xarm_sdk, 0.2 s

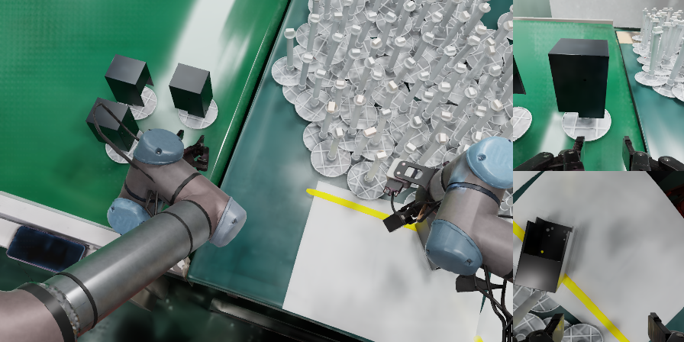R 481 -304 153, 3 14 -99, -57 82 9, 87. L 622 165 92, 80 -14 -58, -17 -99 0, 44. Camera 154 -44 1099, 38 5 -93, 13 -99 0
right.set_servo_cartesian([481.5, -303.6, 153.4, 174.7, 6.1, -145.6])
right.set_gripper_position(843)
left.set_servo_cartesian([621.8, 164.8, 92.1, 180.0, -54.4, -9.9])
left.set_gripper_position(426)

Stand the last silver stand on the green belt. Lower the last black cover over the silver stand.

right.set_servo_cartesian([469.2, -401.7, 114.5, 179.0, -8.0, -157.2])
right.set_gripper_position(850)
left.set_servo_cartesian([622.0, 164.7, 92.3, 179.8, -54.5, -9.8])
left.set_gripper_position(425)
